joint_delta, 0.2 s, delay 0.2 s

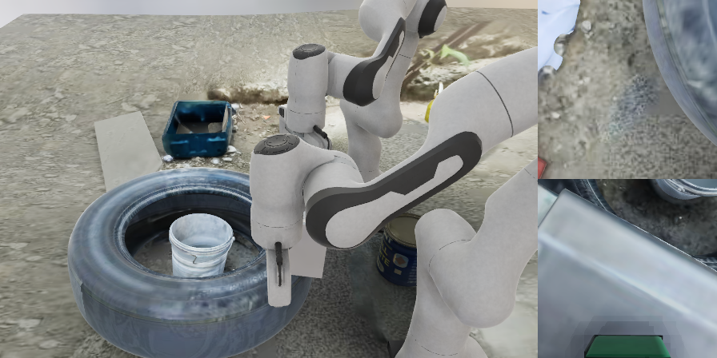R joints 21 -20 32 -133 12 115 69, 253 26 373, -1 0 -100, 38 -93 0, 29. L joints 0 -37 0 -158 1 120 45, 336 352 318, -1 2 -100, 0 -100 -2, 78. Camera 371 926 897, -3 -85 -53, -100 4 0

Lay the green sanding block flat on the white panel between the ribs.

R500504502491500513501496
